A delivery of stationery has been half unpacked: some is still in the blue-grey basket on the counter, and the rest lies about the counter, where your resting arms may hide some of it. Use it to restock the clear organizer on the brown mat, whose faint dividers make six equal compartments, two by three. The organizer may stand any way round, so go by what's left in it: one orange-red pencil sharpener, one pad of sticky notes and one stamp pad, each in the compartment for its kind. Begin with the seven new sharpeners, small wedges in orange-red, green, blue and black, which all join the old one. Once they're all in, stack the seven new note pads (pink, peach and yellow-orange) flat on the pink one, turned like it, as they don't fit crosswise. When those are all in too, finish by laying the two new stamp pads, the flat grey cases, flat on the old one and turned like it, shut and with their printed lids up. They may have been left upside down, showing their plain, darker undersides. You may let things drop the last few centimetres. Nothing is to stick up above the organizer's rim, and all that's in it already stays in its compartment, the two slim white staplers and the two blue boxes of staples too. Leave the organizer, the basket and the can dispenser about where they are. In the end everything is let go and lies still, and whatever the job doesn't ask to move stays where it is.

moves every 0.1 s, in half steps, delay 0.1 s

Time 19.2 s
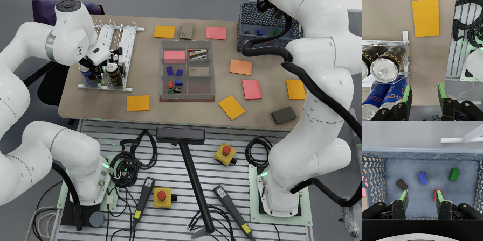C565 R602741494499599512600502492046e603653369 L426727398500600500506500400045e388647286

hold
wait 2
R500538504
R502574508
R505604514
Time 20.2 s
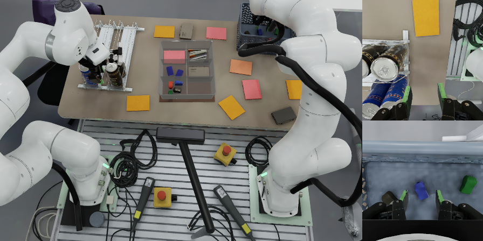C565 R603766497499599511600502492046e602661377 L425727398500600500506500400045e388647285

R500528504
R500512504
hold
hold
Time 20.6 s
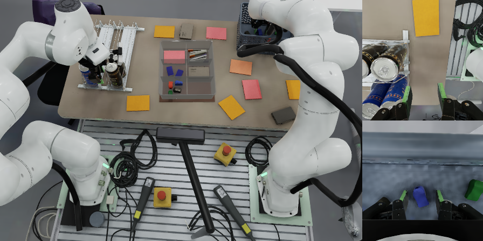C565 R603770497499599511600502492046e602663379 L425727398500600500506500400045e388647285

hold
R500500498500500500460
R500500498502500500460
R500500498502500500460
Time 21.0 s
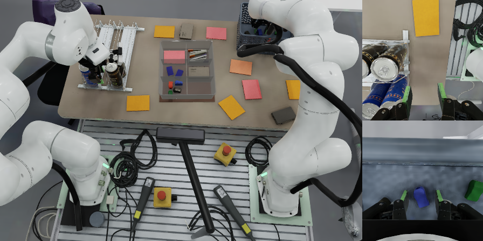C565 R603769497499599512600502492039e602663379 L425727398500600500506500400045e388647285

R500500500500500500469
R500500500500500500479
R500502502500500500484
R500500502500500500484
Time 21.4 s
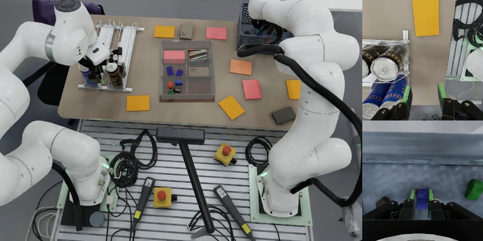C565 R603769497499599512600502492019e602662378 L425727398500600500506500400045e388647285

R500502500500500500484
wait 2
R500454494
R499408488
R486366467496500498490
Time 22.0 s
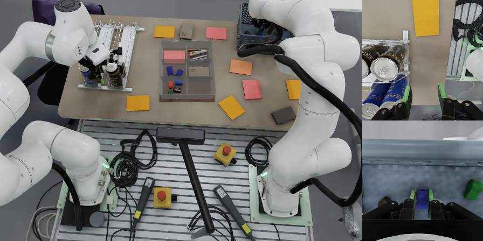C565 R602765497499599513600502492019e602660377 L425727398500600500506500400045e388647285

R473366453
R446394437
R430412424496502498490
R411446409
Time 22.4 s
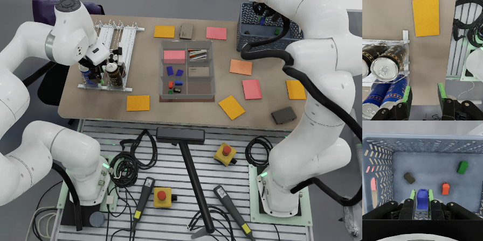C565 R592737485499600510600502492019e601648362 L425727398500600500506500400045e388647285

R401464409496500498490
R399490405
R397494408
R397494406498502498490
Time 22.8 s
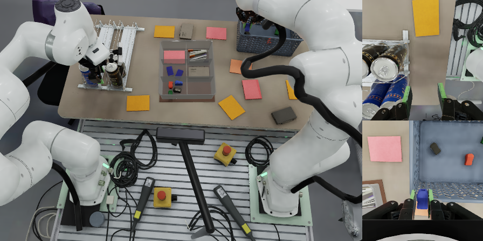C565 R573732469499600508600502492019e599641350 L425727398500600500506500400045e388647285

R395494408
R397494410
R397494408498500498490
R397494408
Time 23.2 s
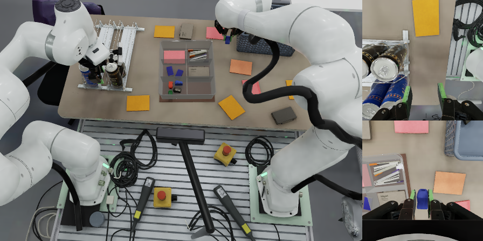C565 R547731447499600506600501492019e597637339 L425727398500600500506500400045e388647285

R397492410
R397494410498502498490
R397494408
R397502412496500498490
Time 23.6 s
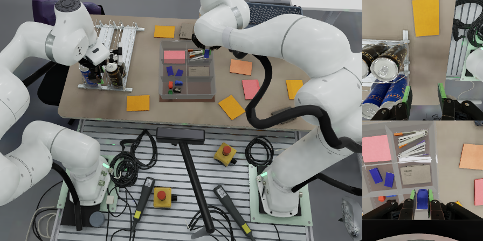C565 R527730430500600504600501492019e595636334 L425727398500600500506500400045e388647285

R397510412
R407544419
R414574429498502500490
R446608457
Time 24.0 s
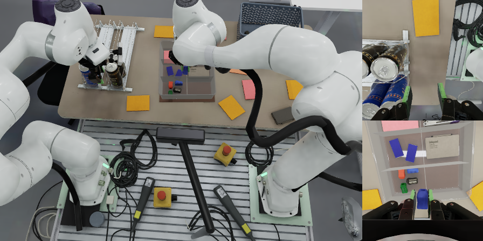C565 R504737410500600501600500492019e590637335 L425727398500600500506500400045e388647285

R469618480498502500490
R492596498
R496570500
R500526500
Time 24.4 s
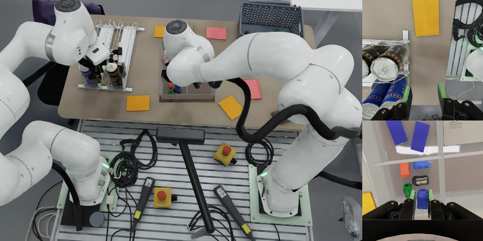C565 R500758407500600500600500491019e584640340 L425727398500600500506500400045e388647285

R502506500
R502496502
hold
hold
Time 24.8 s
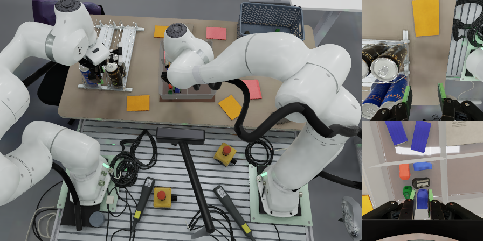C565 R500759407500600500600500491019e583641341 L425727398500600500506500400045e388647285

hold
R502498500500500498527
R502498500500500498527
R517460511504504498527
R533424524508508496519
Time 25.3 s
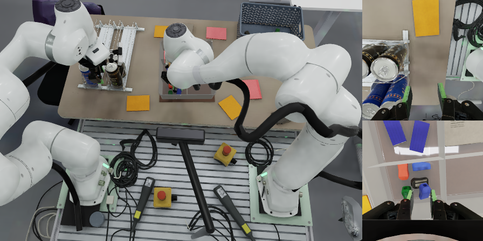C565 R500758408500600500600500491032e584640340 L425727398500600500506500400045e388647285

R575418548510510493509
R600444563508510492500
R613476578506508494500
R610478576506506496500
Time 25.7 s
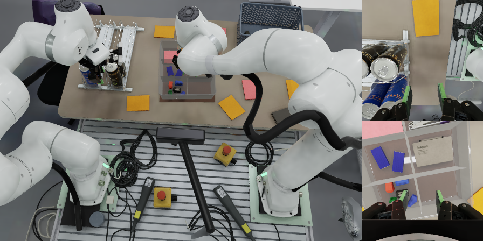C565 R516744418505600507599496483046e591637335 L425727398500600500506500400045e388647285

R610478572506504498500
R612484572506504498500
R610486576506504498500
R608484576506504498500
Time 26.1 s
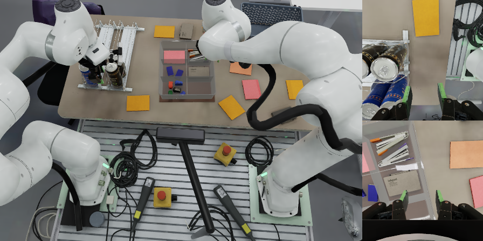C565 R540740434508599510598495479046e597636334 L425727398500600500506500400045e388647285

R608482574504504498500
R608482576504504496500
R608484576506506496500
R609484578506506498500
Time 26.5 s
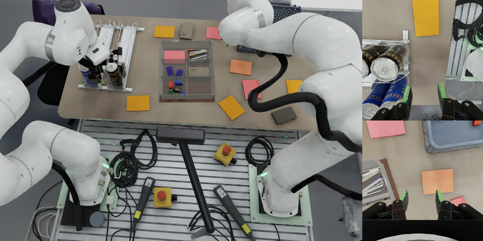C565 R566736452511598514596493474046e600636337 L425727398500600500506500400045e388647285

R609482578506504498500
R609482578506504498500
R607486578506504498500
R609486580506504498500
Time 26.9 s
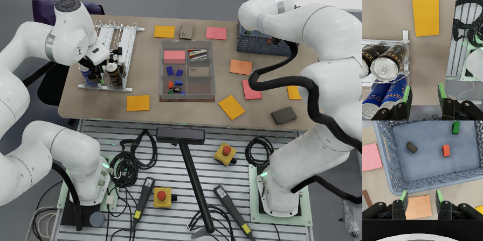C565 R586732466513598518595493470046e602637342 L425727398500600500506500400045e388647285

R609492580506506498500
R605496582506506498500
R596520577508506498500
R588538575508508498500
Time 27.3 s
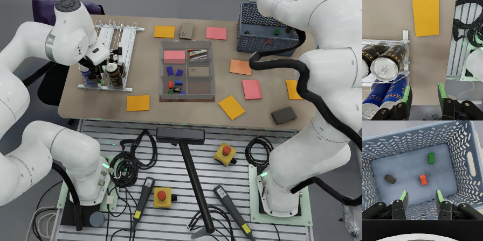C565 R612731484517596523593492464046e604642353 L425727398500600500506500400045e388647285

R553554551508506498500
R526554535506504498500
R503528512
R502508504
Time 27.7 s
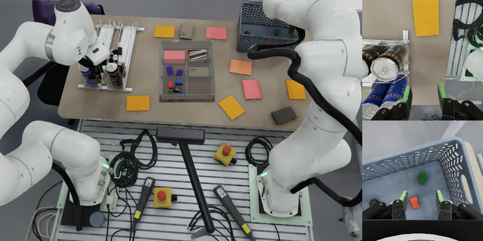C565 R620741491519595526592493461046e604646360 L425727398500600500506500400045e388647285

R502496500
hold
hold
hold
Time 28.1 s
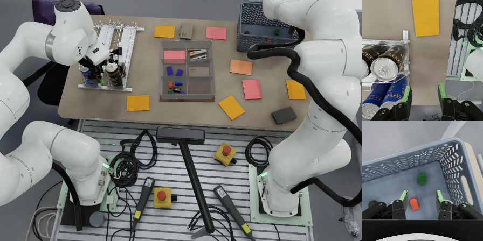C565 R620741491519595526592493461046e604647361 L425727398500600500506500400045e388647285

R507538510
R515576519
R522606531
R522604535
R514574527
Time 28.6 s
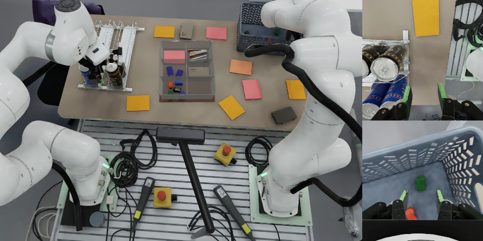C565 R624759495519595526592492461046e604653369 L425727398500600500506500400045e388647285

R509556522
R505534514
R505526512
R502514508
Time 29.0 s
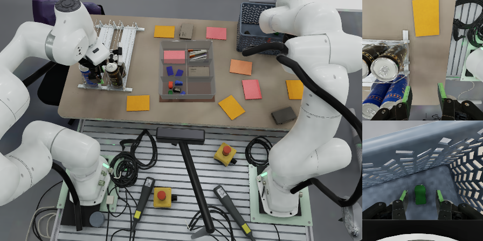C565 R626768498519595526592492461046e604658375 L425727398500600500506500400045e388647285

R500506506
hold
hold
hold
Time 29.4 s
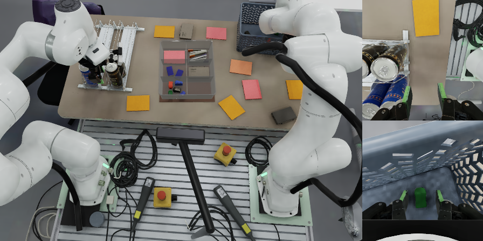C565 R626769498519595526592492461046e604659376 L425727398500600500506500400045e388647285

R500500500500500500460
R500500500500500500460
R500500500500500500460
R500500500500500500469
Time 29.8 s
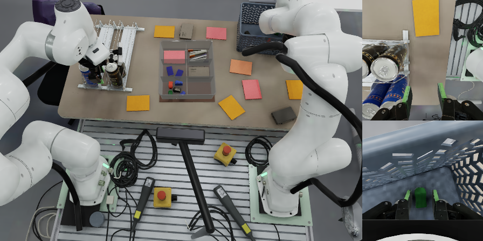C565 R626769498519595526592492461024e604659376 L425727398500600500506500400045e388647285

R500500500500500500479
R500500500500502500484
R500500500500502500484
R491460488500500500484
